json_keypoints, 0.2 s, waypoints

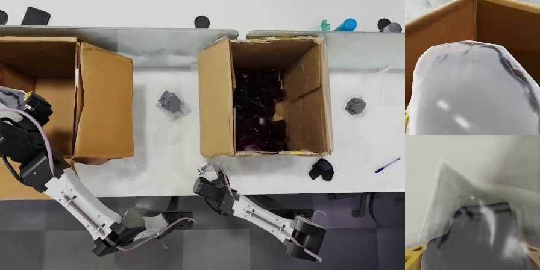R 179 89 19, 22 13 -97, 52 -85 1, 65. L 417 665 345, 65 63 -43, 70 -71 0, 92. Camera 294 172 984, 8 -5 -100, -1 -100 5
{"right": {"points": [151.8, 73.1, 135.0, 156.7, 124.9, 18.9, 200.7, 52.3, 19.4]}, "left": {"points": [339.0, 588.9, 396.6, 455.6, 624.8, 345.4, 377.6, 704.6, 345.2]}}

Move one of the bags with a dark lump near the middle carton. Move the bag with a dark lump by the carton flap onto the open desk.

{"right": {"points": [154.1, 72.6, 132.2, 172.1, 107.1, 16.5, 194.5, 68.4, 17.1]}, "left": {"points": [338.0, 591.6, 389.5, 441.1, 639.8, 337.5, 392.1, 691.7, 337.3]}}
